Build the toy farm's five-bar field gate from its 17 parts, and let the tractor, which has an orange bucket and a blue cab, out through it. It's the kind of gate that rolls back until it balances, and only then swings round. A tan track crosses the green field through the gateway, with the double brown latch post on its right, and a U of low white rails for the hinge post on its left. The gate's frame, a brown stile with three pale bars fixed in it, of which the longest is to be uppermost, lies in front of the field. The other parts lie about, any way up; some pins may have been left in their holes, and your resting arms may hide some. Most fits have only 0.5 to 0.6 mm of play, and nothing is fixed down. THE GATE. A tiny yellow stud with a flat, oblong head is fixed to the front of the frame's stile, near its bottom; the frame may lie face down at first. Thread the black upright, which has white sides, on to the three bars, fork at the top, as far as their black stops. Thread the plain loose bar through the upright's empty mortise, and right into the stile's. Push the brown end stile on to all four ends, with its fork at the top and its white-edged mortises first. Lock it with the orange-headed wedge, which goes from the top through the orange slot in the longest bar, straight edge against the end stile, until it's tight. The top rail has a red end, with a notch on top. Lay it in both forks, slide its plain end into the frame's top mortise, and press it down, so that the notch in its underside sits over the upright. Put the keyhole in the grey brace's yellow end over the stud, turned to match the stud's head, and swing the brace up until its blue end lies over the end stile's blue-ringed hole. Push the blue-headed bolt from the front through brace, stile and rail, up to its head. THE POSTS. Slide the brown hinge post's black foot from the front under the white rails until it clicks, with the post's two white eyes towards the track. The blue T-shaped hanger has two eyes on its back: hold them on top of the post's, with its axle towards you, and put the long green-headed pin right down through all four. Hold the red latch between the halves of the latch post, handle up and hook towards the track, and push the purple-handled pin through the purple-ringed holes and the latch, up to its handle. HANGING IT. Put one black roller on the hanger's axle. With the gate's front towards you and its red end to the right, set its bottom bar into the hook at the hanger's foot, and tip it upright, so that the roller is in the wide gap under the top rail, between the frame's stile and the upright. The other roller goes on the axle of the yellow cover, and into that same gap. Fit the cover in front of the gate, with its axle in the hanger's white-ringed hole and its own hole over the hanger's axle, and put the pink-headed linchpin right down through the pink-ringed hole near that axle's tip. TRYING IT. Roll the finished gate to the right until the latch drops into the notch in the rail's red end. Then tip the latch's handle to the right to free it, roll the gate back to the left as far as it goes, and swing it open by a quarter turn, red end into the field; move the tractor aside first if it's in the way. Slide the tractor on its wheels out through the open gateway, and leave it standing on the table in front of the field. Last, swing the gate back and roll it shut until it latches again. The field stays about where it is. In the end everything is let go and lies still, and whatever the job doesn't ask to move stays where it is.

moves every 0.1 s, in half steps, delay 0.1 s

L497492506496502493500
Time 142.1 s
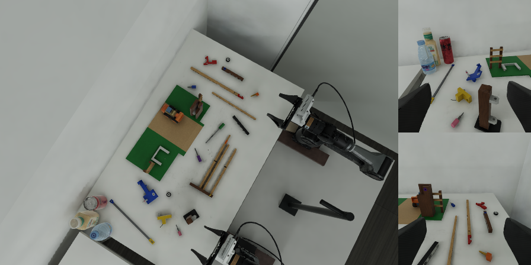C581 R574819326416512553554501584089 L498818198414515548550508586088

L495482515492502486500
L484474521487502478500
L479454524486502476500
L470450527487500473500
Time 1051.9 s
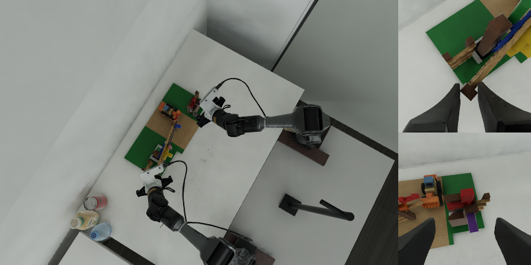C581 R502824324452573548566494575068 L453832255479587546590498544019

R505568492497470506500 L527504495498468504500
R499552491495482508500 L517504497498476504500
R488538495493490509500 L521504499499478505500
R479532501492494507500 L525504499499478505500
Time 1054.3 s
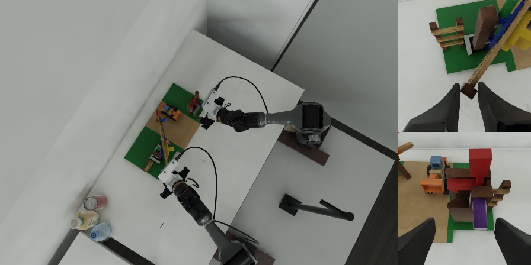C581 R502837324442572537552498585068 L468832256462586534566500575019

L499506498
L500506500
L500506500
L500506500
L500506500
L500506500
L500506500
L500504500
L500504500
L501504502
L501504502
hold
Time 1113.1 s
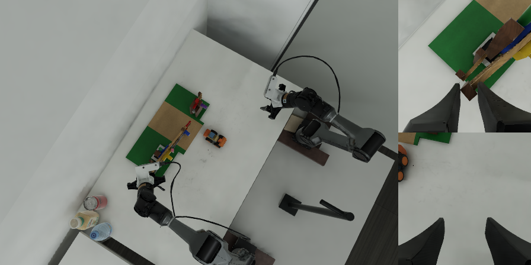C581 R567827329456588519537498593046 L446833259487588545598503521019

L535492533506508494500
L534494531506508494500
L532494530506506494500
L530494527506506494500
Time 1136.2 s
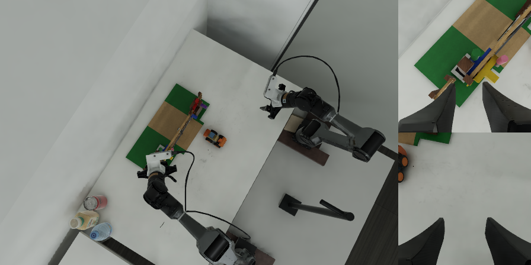C581 R566827329457588519538499593046 L458819269490587548598501519030

R457492518507512491460 L509474420498478497500
R459492517507510496469 L510482427496478498500
R449490516509512499490 L515490426496478498500
R438486513512512500500 L519498422496478498500
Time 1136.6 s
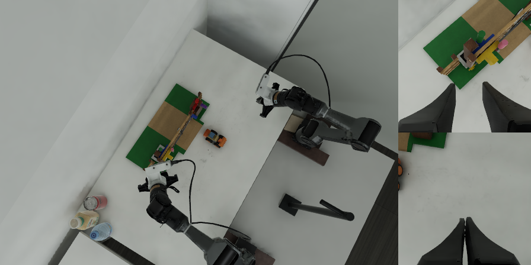C581 R560826331462590522543496590000 L460813257485587546595500530030

R429484514513512502500 L519502417499476498500
R422484509515512505500 L519504417499474498500
R416484503517510509500 L521510418499474498500
R415484497518510510500 L522516420497474499500
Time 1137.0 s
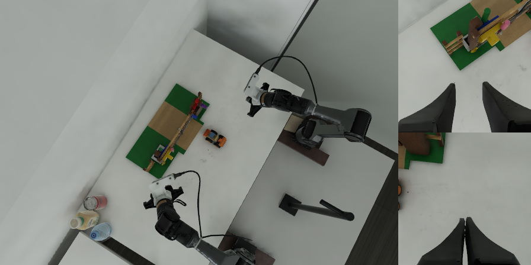C581 R549826332465589528549492587000 L464810243480588544591499542030

R413482491517508513500 L526522422497474499500
R415482485516506516500 L527528424496474498500
R414480481516504519500 L528532425496474498500
R440478489515502517500 L516530449496482498500
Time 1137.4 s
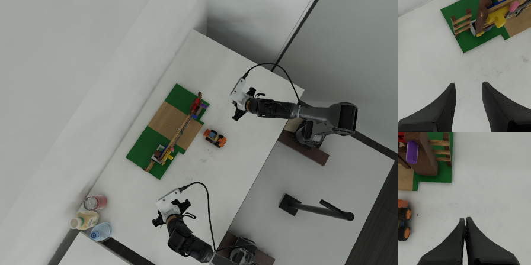C581 R534827329463586534555490583000 L471810230474588541584500554030

R441478483513500518500 L517536450496482498500
R436480475514498520500 L521544446496480498500
R426480469513498522500 L529550434495476496500
R445476477513498518500 L518542452495482496500
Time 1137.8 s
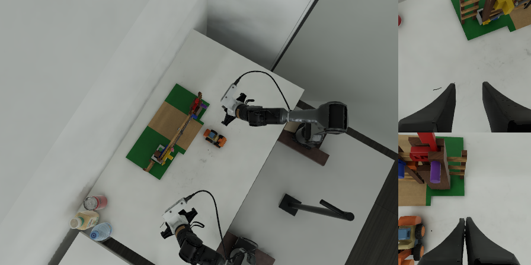C581 R524829324459583537557492582000 L477812221470588538578500562030

R447478473511496519500 L518546455495484496500
R445482465510494522500 L523552452495482496500
R438484458510494522500 L529558443495478496500
R452478470511494519500 L517550458494484494500
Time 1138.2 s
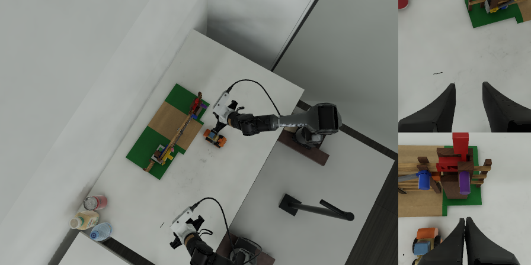C581 R515832318453580538558495581000 L483815212466587535572500570030

R461478477510494517500 L512548465494486494500
R467480480507494517500 L510548469494488494500
R470482481507494517500 L511550471496488493500
R473480481509492516500 L507548473494488494500
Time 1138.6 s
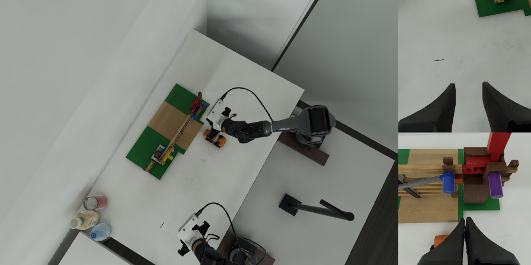C581 R509836313449577538558498582000 L487819207464587532566500575030

R478474487511492514500 L501542478494490494500
R481470499512494512500 L499540482494492494500
R484468509511496510500 L498540485494494494500
R485468514510496508500 L498540485494494494500
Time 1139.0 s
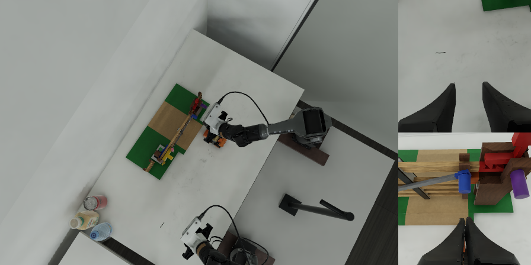C581 R505839310446576537556500583000 L490821204462587531563500578030

R483466515510496508500 L498538485494494494500
R482464517511496510500 L497538483493494492500
R485464523511498510500 L496538486493494492500
R491460519511498510500 L493536488493496492500
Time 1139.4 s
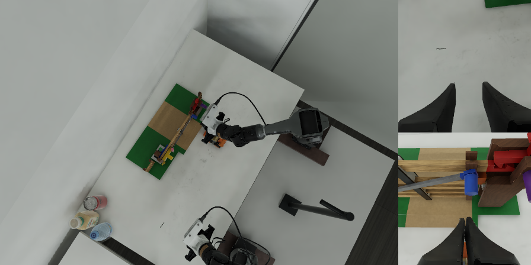C581 R503841309446576535555501583000 L492822202461587530561500579030

R494454517511498510500 L490532492493498492500
R496452516510498508500 L489530493494498494500
R496452516511498507500 L488528495494500494500
R497452515511498507500 L488530495493500492500
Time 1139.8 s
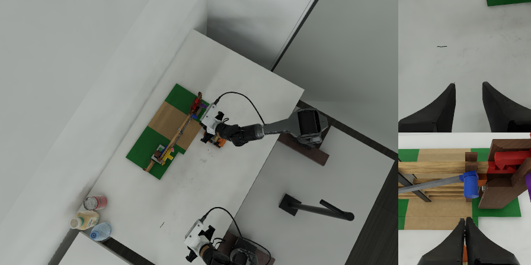C581 R502842310445576535555501583000 L492823201461587530560500580030

R499454514511498507500 L489530497493500492500
R502458515510498508500 L491526496496500493500
R503468512508500505500 L494518497497500495500
R503484510 L497510499
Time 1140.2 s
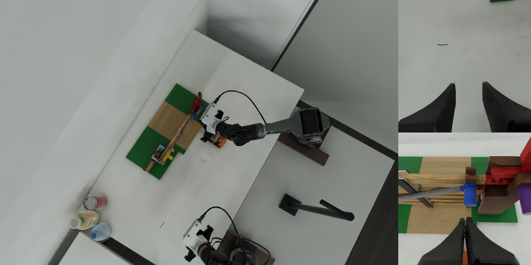C581 R501837311442573537554500584000 L491826201462588528560500580030

R503498505 L499504503
R502500503
hold
hold
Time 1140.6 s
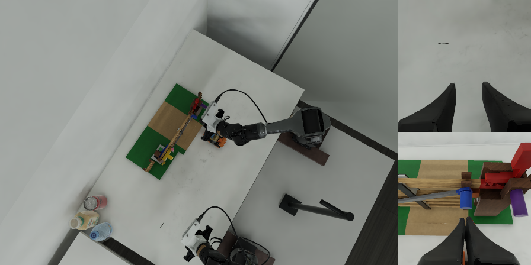C581 R502836312443573538555499584000 L490826201463589527560500580030

hold
R497500502
R493500504
R491500505
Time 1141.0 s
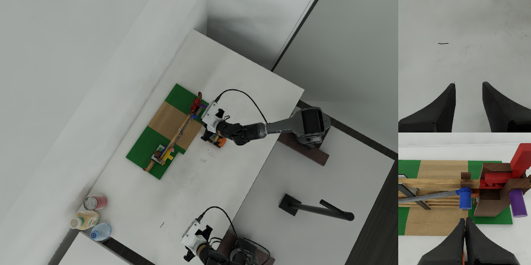C581 R502836312443572538555499584000 L490826201463589527560500580030

R489504504
R489508504
R488510503
R488512503
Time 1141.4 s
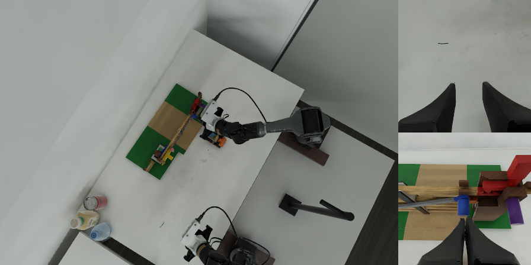C581 R500835314442572539555498584000 L490826201463589527560500580030

R487512501
R490510499
R492510495
R494508494
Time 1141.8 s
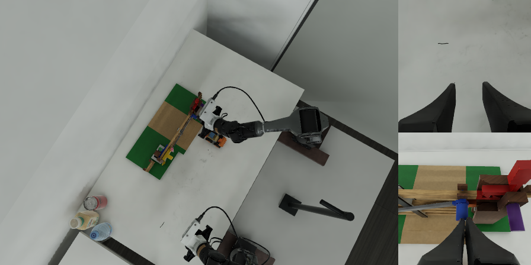C581 R499835315443572540555498583000 L490826201463589527560500580030

R494508494
R496508493
R496508493
R497508495
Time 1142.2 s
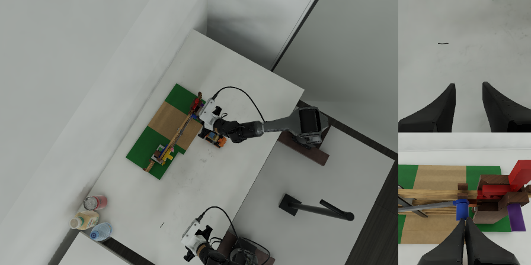C581 R499836315443572539555498583000 L490826201463589527560500580030

R497504495
R498502497
hold
hold
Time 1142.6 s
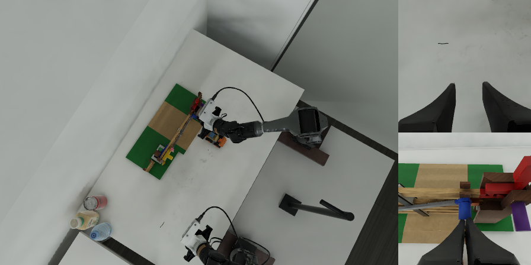C581 R499836314443572538555499584000 L490826201463589527560500580030

hold
hold
R498500501
R495500503
R495500503
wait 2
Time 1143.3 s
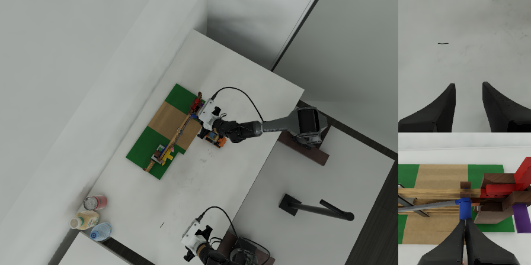C581 R498837314443573538555499583000 L490826201463589527560500580030

hold
hold
R510496497
R518494492502500499500
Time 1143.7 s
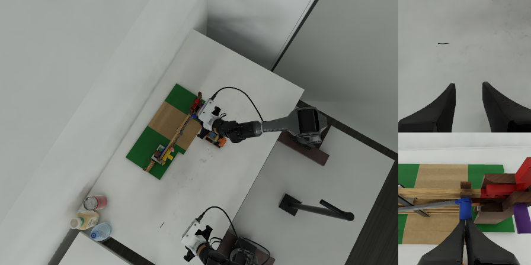C581 R498837314443573538555499584000 L490826201463589527560500580030

R527496487
R534496480
R539496479
R541496478
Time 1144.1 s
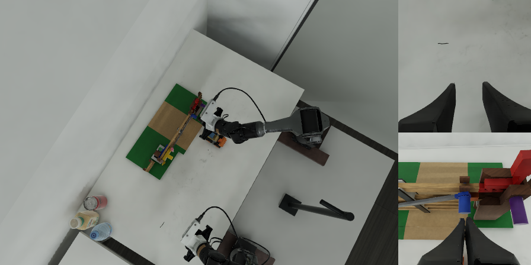C581 R501836313443573538555500584000 L490826201463589527560500580030

R542476505504504495500
R546456531507506491500
R557456550507506484500
R569466562505508481500
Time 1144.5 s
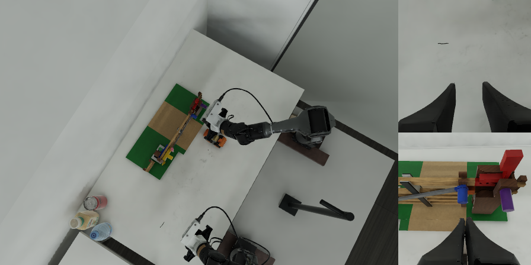C581 R506831313443573538555498584000 L490826201463589527560500580030

R573474561502506480500
R555486542503504485500
R561498536502500483514
R571504537498500480512
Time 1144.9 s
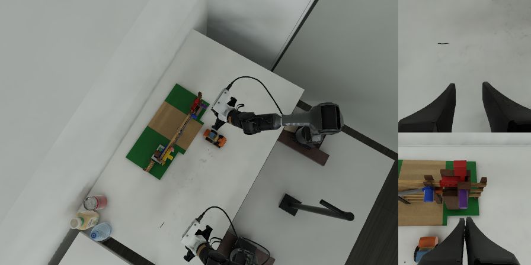C581 R515825322450576541557493582002 L490826201463589527560500580030

R583504542497498479508
R567508530496500481500
R567512523496498481512
R575516521494496482512
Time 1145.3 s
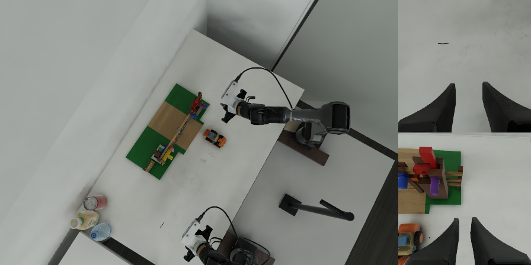C581 R525823328456580540557490582015 L491827201463589527560500580030

R587516525492494482506
R567518516494494485500
R567520507492492486512
R574524503489490486512
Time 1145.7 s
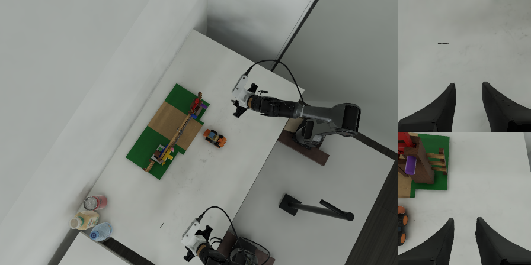C581 R537822333461584537554488583027 L491827201463589527560500580030

R585526503486490485506
R563524497488492488500
R561528490486490492513
R563528484485488495513
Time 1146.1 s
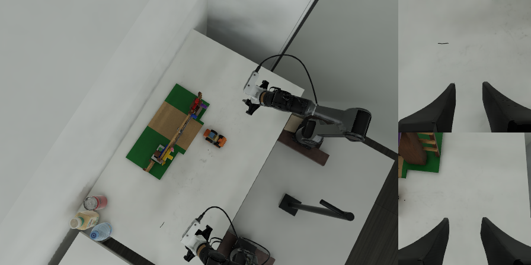C581 R550822334463587532550489586039 L491827201463589527560500580030

R564530483485486495506
R544528481488488495500
R534528480489490497512
R529528478488492500512
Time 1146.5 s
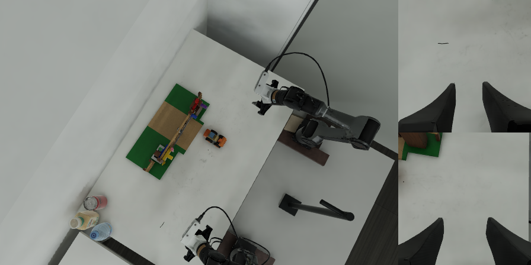C581 R560823334462588527544491590051 L491827201463589527560500580030

R526530478487492501506
R519528477487494501500
R514528480488494500500
R504524484488496500500
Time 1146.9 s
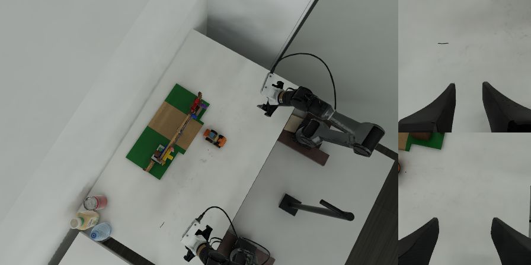C581 R565824332460588525540492591059 L491827201463589527560500580030

R504524484488498500500
R503526482487498501500
R507526480487496501500
R507526480487496501500
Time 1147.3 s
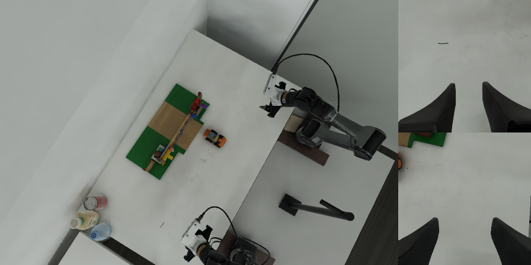C581 R567824331458588524537493592059 L491827201463589527560500580030

R501524481487498501500
R495524484487500501500
R492524486487502501500
R490522487487502501500
